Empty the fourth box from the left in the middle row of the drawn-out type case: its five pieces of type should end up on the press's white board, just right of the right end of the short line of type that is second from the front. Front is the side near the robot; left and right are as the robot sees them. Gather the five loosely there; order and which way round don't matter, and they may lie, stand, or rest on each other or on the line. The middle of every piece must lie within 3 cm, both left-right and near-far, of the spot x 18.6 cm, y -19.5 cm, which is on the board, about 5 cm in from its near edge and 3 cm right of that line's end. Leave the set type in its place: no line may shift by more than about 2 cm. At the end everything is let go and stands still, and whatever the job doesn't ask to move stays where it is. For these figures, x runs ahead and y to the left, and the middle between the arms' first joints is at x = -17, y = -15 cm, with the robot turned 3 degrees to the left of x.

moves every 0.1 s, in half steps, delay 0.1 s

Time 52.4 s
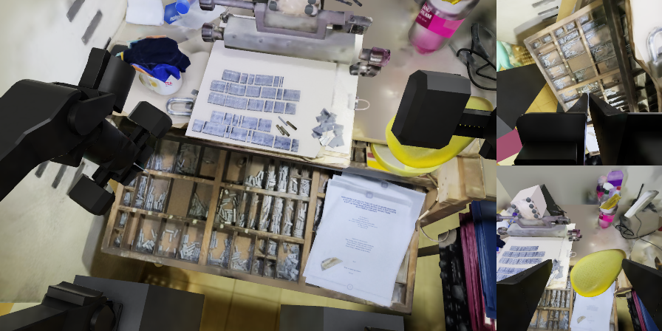C566 R559571301510560579599501486086 L456630305504599517557484580000

L610418517513518489500
L618432522513518487500
L627452527507514491500
L631464529501510494500
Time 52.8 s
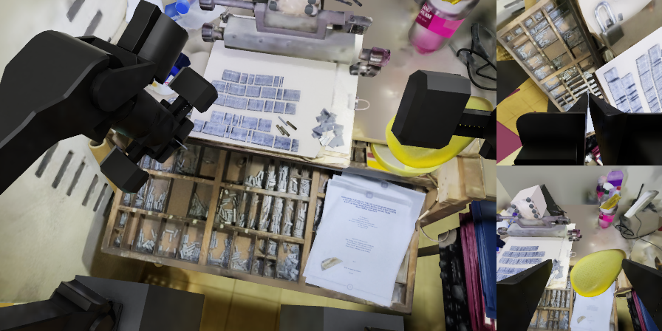C566 R559571301510560579599501486086 L478614310513596525565473571000

L631486535496508496500
L632500539494506499500
L628512539492506499500
L626516539492506499500
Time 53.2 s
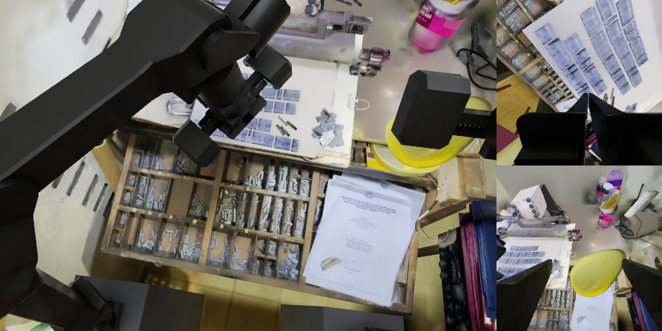C566 R559571301510560579599501486086 L504612317516596521569474568000

L599528534494504499500
L581538527
L548538518
L523534514
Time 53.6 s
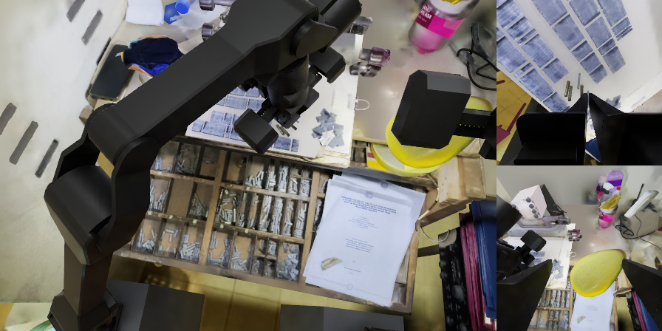C566 R559571301510560579599501486086 L523619323517597518570476567000

L508520505
L504508500
hold
hold
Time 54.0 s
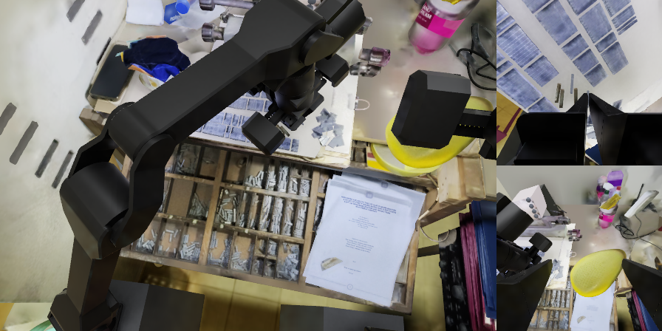C566 R559571301510560579599501486086 L524622325517597518570476567000

hold
hold
L500498500500500500514
L500498502500500500510
L495476490500500500508
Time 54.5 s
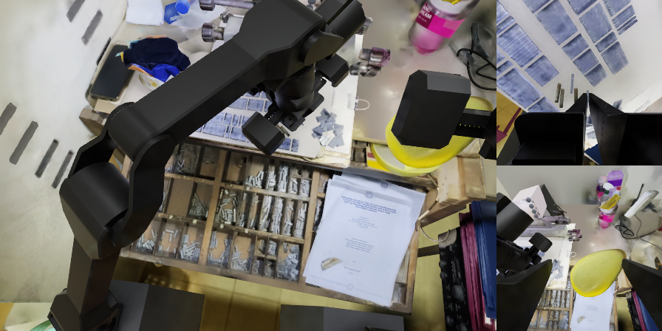C566 R559571301510560579599501486086 L524622325517597518570476567008

L490458481500500500495
L488442459502500496500
L489434443503500492500
L494450448501500492500
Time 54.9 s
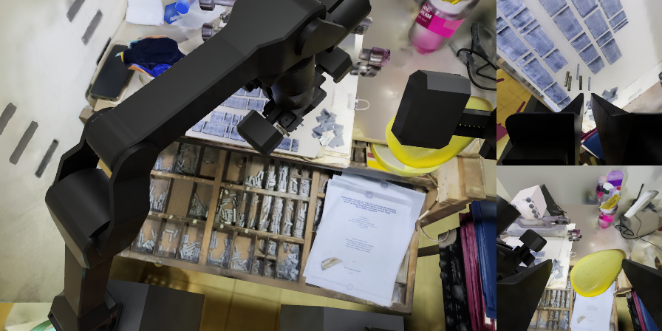C566 R559571301510560579599501486086 L523613319518597518570474567009

L495468462501500494500
L496490480
L499498494
hold
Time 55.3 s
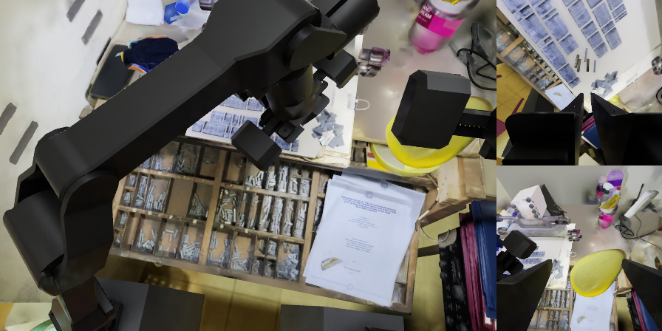C566 R559571301510560579599501486086 L522607313522596520569471566009

hold
hold
hold
hold
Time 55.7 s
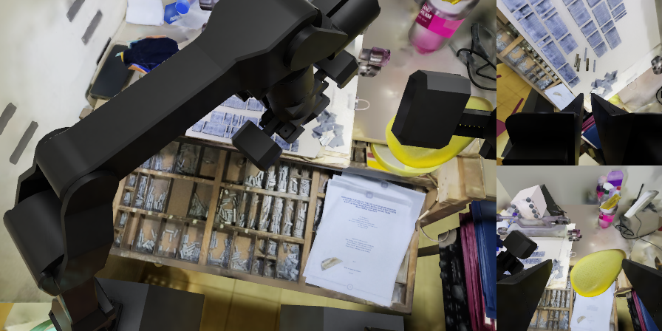C566 R559571301510560579599501486086 L522607313522596520569471566009

hold
hold
hold
hold
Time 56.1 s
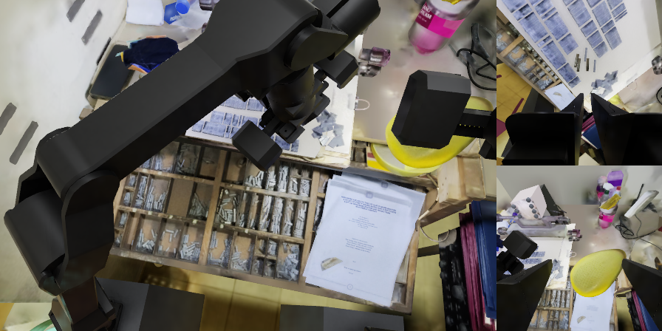C566 R559571301510560579599501486086 L522608313522596520569471566009

hold
hold
hold
hold
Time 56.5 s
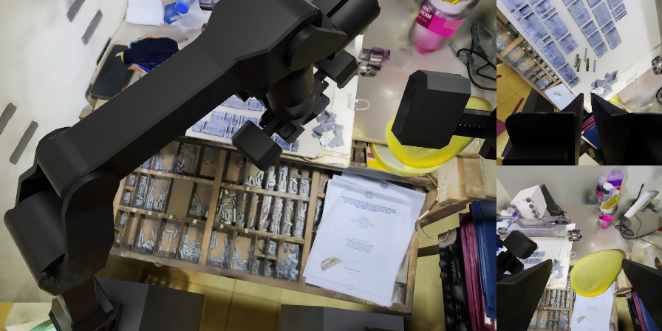C566 R559571301510560579599501486086 L522608313522596520569471567009

done
